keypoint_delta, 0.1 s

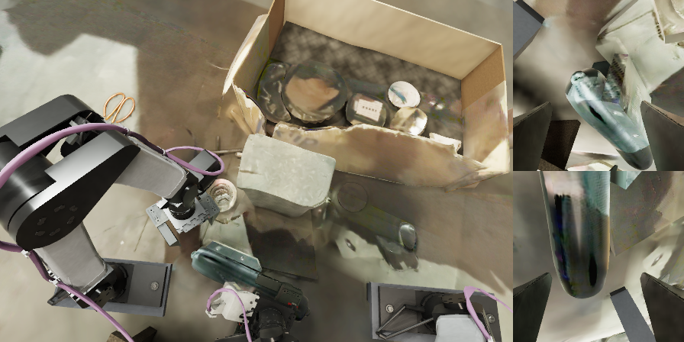R 23 720 -116, -9 94 34, 40 -28 87, 87. L -188 718 49, -19 97 -17, 77 25 58, 87. Camera 885, -4 96 27, 100 4 0

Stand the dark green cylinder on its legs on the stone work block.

R499501500500500500500500500 L500500500500500501500500500
